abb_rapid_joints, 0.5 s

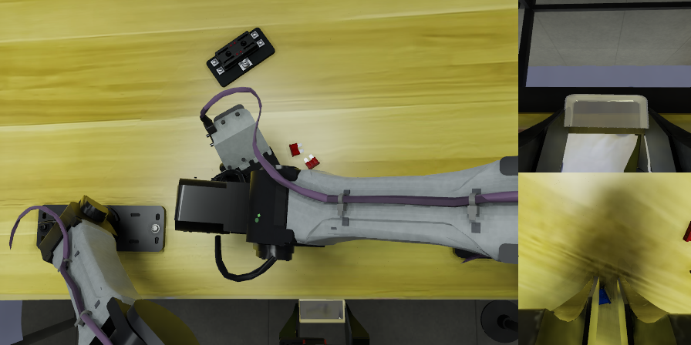R joints 87 109 70 -39 20 55, 51 54 17, 35 18 -92, 49 -87 2, 16. L joints -124 135 95 -67 -21 52, -124 -26 -14, 45 1 -89, -1 100 1, 66. Camera -2 -1 697, 13 10 -99, 1 -100 -10
T_ROB_R: MoveAbsJ [86.7,108.8,70.4,-39.4,20.0,55.3], vmax, fine, tool0;
T_ROB_R: g_MoveTo 16.1;
T_ROB_L: MoveAbsJ [-124.5,134.5,94.5,-66.6,-21.4,51.7], vmax, fine, tool0;
T_ROB_L: g_MoveTo 66.3;

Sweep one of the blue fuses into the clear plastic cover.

T_ROB_R: MoveAbsJ [93.6,105.4,65.6,-42.9,22.2,62.8], vmax, fine, tool0;
T_ROB_R: g_MoveTo 15.3;
T_ROB_L: MoveAbsJ [-124.4,134.6,94.6,-67.1,-21.8,51.4], vmax, fine, tool0;
T_ROB_L: g_MoveTo 25.8;
